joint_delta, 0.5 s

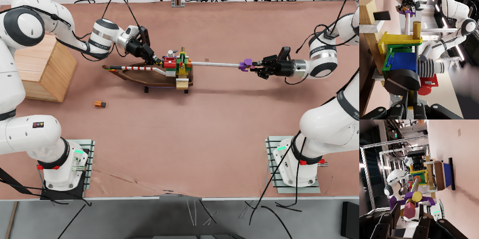R joints -11 27 -5 -142 78 84 -68, 387 -356 160, 7 100 2, -21 4 -98, 33. L joints 10 54 -33 -100 -55 94 49, 410 97 177, -62 -79 3, 3 1 100, 12. Camera -225 8 1027, 37 -1 -93, -2 -100 0

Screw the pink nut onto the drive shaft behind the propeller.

R501503500506502499500494 L500500500500500500500488
